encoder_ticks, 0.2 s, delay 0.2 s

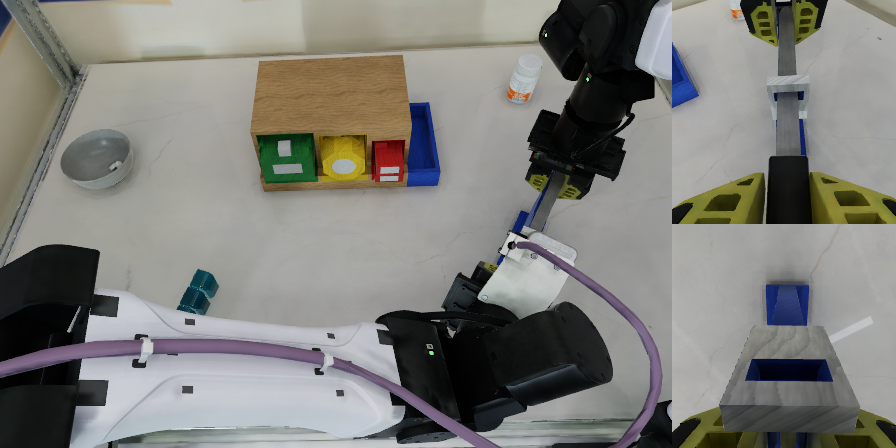R joints 11 102 85 -73 0 42, 325 -245 120, 0 0 -100, -51 -86 0, 15. L joints -82 107 70 -3 -43 -27, 180 -156 147, 75 -46 -48, -54 -84 -3, 21. Camera -41 14 619, 54 4 -84, -1 -100 -5
2172,3213,3017,1223,2054,2526,15,1116,3261,2844,2012,1564,1742,21

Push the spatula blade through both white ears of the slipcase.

2172,3213,3017,1223,2054,2524,0,1122,3264,2853,2007,1572,1730,0
